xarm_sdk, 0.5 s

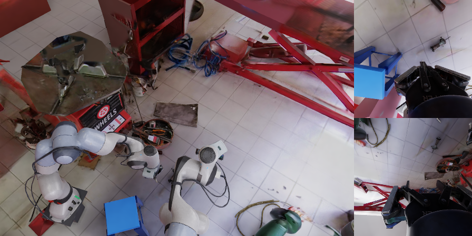R 349 -432 -99, 49 -1 -87, -1 100 -2, 88. L 263 -117 -416, 0 0 -100, 71 -71 0, 7. Camera -377 -455 1252, 55 16 -82, 28 -96 0
right.set_servo_cartesian([349.1, -431.9, -98.7, -178.9, 29.5, -179.1])
right.set_gripper_position(850)
left.set_servo_cartesian([263.3, -117.3, -416.0, -180.0, 0.1, 44.9])
left.set_gripper_position(65)

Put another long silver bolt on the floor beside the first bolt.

left.set_servo_cartesian([257.6, -157.4, -578.8, -180.1, 0.0, 47.9])
left.set_gripper_position(1)
